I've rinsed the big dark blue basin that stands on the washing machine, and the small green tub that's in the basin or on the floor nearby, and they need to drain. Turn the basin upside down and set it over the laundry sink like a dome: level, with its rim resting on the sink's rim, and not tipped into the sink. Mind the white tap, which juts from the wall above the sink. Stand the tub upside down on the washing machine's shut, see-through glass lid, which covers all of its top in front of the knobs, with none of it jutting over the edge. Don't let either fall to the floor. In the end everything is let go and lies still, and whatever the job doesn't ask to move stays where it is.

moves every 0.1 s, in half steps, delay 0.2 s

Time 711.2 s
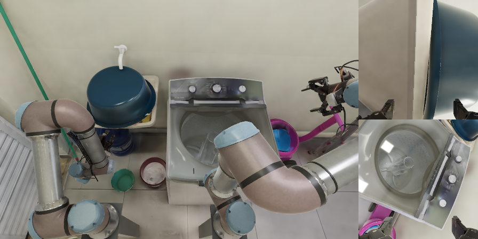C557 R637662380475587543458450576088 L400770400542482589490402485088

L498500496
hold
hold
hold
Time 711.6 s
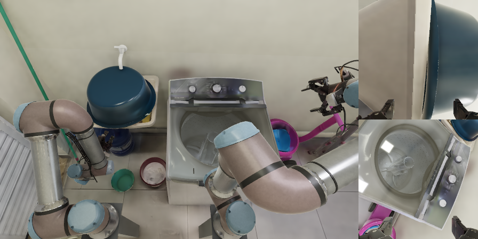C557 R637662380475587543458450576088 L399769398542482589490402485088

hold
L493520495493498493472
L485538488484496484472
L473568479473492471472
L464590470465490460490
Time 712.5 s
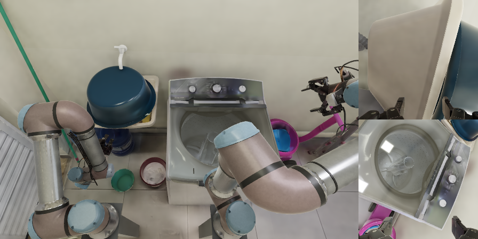C557 R637662380475587543458450576088 L395780395537489592474403498060

L452634449453480443500
L452634449453478443500
L454636449453478443500
L454638451455476441500
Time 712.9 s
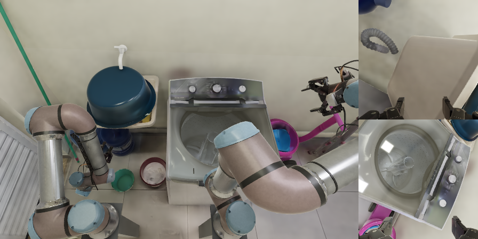C557 R637662380475587543458450576088 L390795389528500596452413514060

L456640453455476441500
L457642455455474441500
L459642458457472440500
L459644460457472440500
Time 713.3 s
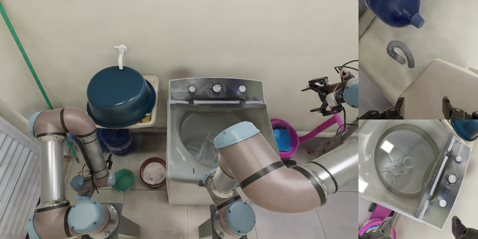C557 R637662380475587543458450576088 L384814382520515597429434524060

L462644464457470442500
L462644466457470442500
L464646468459468442500
L464646470459468442500
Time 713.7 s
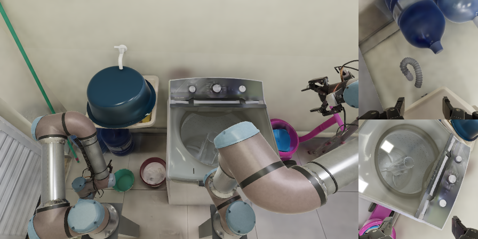C557 R637662380475587543458450576088 L379829378514526595414455525060

L467648472461466442500
L469648471461464442500
L471648471462462444500
L473648471462462444500
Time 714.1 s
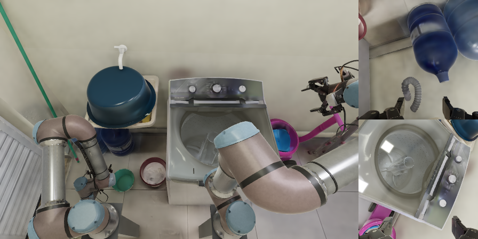C557 R637662380475587543458450576088 L375846374510540591403482518060

L474648469462460446500
L476650468462458446500
L480650468462456448500
L482650466462456448500
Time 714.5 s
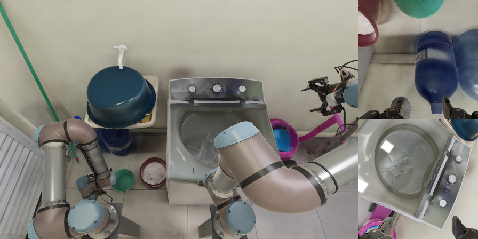C557 R637662380475587543458450576088 L372867370506554584401510501060

L486650465462454450500
L490650465462454452500
L494650464460452452500
L498648464461450454500
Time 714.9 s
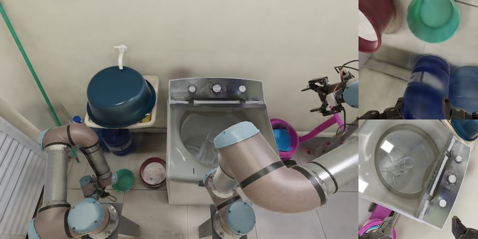C557 R637662380475587543458450576088 L370882366505564577405528483060

L504646463461448456500
L508644463463448458500
L512642464463446460500
L516642464463444460500
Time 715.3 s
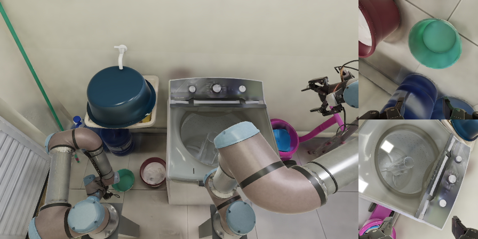C557 R637662380475587543458450576088 L369900362503575566418540459060

L520640466464442462500
L522636465464442464500
L526632465464440466500
L528630465464440470500
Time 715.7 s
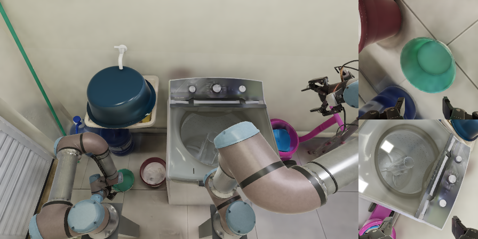C557 R637662380475587543458450576088 L371917357503584555438545435060

L530626462465438472500
L532622460463436476500
L530612460466438480500
L528604461468440483500
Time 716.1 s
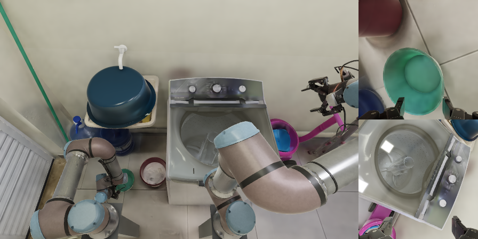C557 R637662380475587543458450576088 L374933353503591542463540416060

L522584467472448487500
L519568472479458490500
L512544483485472494500
L507528489492482497500
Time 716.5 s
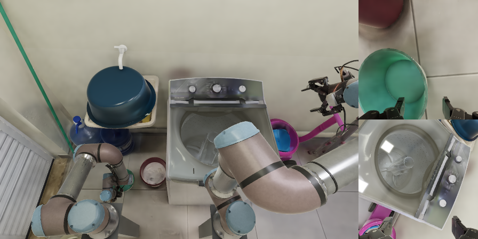C557 R637662380475587543458450576088 L378946348501595530489530405060

L504514496496492498500
L502506500
hold
hold
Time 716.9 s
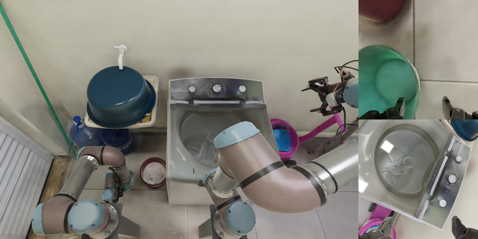C557 R637662380475587543458450576088 L379950346501597525498525403060

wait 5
L501522508
L502542516
L503572526
L504594534
L502606538498498500486
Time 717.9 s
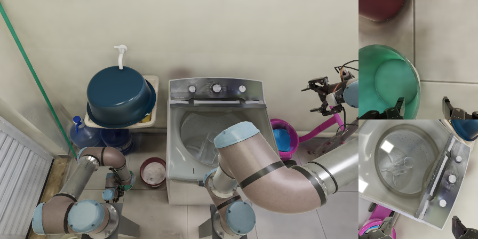C557 R637662380475587543458450576088 L379953347501597525498525403060

L502610540498498500486
L502598534498498500486
L501582526
L502558518500500500460
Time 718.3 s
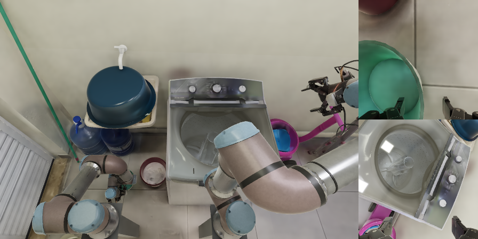C557 R637662380475587543458450576088 L379966352500597525499525403053

L501538510500500500460
L500518504500500500460
L500506500500500500460
L500498498500500500463
